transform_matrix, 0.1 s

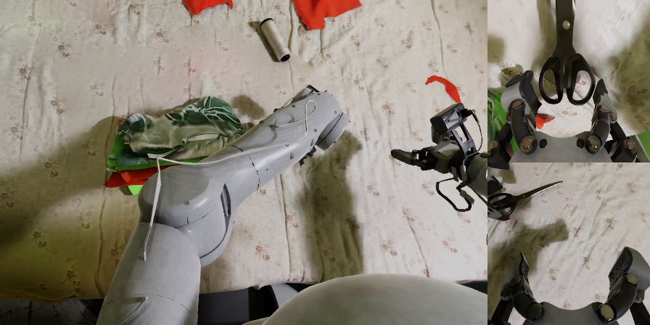R 409 -333 158, 66 36 -66, 48 -88 1, 121. L 436 -82 37, 15 -10 -98, -62 -79 -1, 82. Camera 148 198 854, 28 -19 -94, -6 -98 18
right matrix: 0.573 0.482 0.663 0.409 0.321 -0.876 0.359 -0.333 0.754 0.007 -0.657 0.158; gripper: 0.121
left matrix: 0.774 -0.615 0.147 0.436 -0.607 -0.788 -0.102 -0.082 0.179 -0.010 -0.984 0.037; gripper: 0.082

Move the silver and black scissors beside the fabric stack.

right gripper: 0.120
left matrix: 0.748 -0.648 0.142 0.423 -0.639 -0.761 -0.109 -0.084 0.179 -0.010 -0.984 0.036; gripper: 0.041
